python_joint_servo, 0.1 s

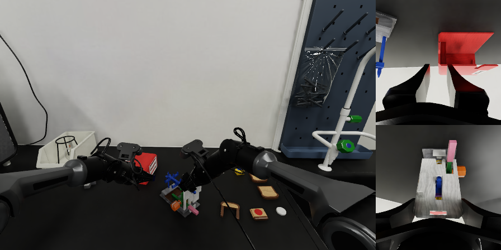R joints 25 120 -101 22 42 -33, 473 -28 133, 45 46 -76, -72 69 -1, 74. L joints -16 117 -84 14 19 -18, 530 169 103, 75 -15 -64, 19 98 -1, 23. Camera -1 -16 531, 92 0 -39, 0 -100 0
right.servo_j([0.443, 2.097, -1.754, 0.389, 0.727, -0.583])
right.gripper.move(0.074)
left.servo_j([-0.283, 2.047, -1.473, 0.243, 0.333, -0.322])
left.gripper.move(0.023)

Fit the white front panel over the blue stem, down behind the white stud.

right.servo_j([0.440, 2.102, -1.747, 0.404, 0.722, -0.607])
right.gripper.move(0.033)
